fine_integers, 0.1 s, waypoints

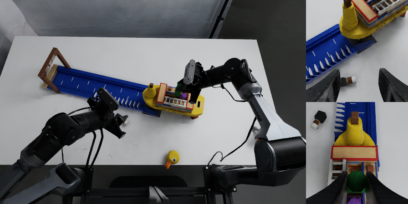R 327 -124 207, 15 63 -76, 97 -23 1, 21. L 206 103 241, 45 -45 -77, -74 -68 -4, 46. Camera -6 2 851, 38 -2 -92, -1 -100 2
32729,-12385,20686,-20402,-16266,-7577,2053,20596,10282,24101,25060,-11220,9266,4579

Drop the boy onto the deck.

32610,-12387,19803,-20407,-16093,-7670,0,20618,10281,24130,25025,-11183,9413,4572
